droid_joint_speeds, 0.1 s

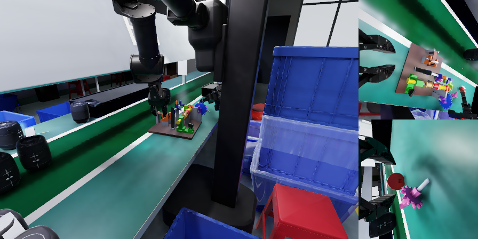R joints 13 -55 84 -86 111 75 59, 121 -449 53, 63 -51 -59, 66 75 6, 78. L joints -9 106 -77 -135 32 -3 1, 146 260 191, 24 -53 -82, -91 -42 0, 31. Camera -341 1039 533, 40 -83 -38, -90 -43 0

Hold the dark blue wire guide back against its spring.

[-0.02, -0.14, -0.30, -0.86, -0.56, 0.05, 0.38, 0.25, 0.00, 0.00, 0.00, 0.00, 0.00, 0.00, 0.00, 0.70]
